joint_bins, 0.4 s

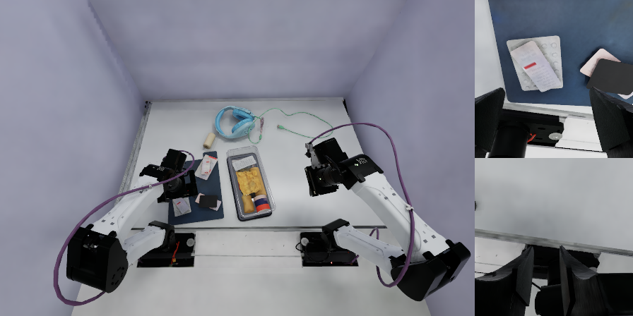R joints 22 57 54 -69 3 10, 154 -244 152, 29 6 -96, 21 -98 0, 29. L joints -16 62 38 -53 -8 -27, 167 265 68, 25 7 -96, 22 -98 -1, 96. Camera -114 37 846, 51 0 -86, 0 -100 0

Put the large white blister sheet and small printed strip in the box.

128 128 128 128 128 128 74 135 122 121 129 127 126 255
